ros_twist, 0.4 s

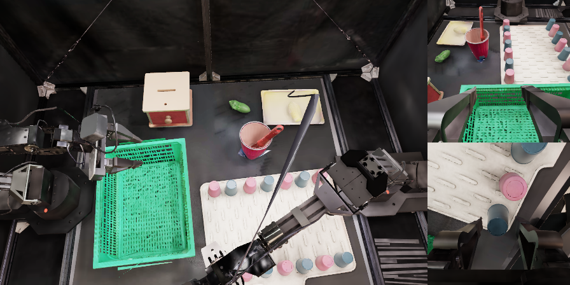R -241 -18 58, 3 -2 -100, -90 -44 -1, 46. L 32 181 263, 6 -84 -54, -100 -6 -1, 52. Camera -305 1 968, 45 0 -90, -5 -100 -2

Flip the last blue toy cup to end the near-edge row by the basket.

right_twist: {linear: {x: 0.080, y: -0.050, z: 0.184}, angular: {x: 0.33, y: 0.17, z: -0.08}}
right_gripper: {position: 0.046}
left_twist: {linear: {x: 0.000, y: 0.000, z: 0.000}, angular: {x: 0.00, y: 0.00, z: 0.00}}
left_gripper: {position: 0.053}
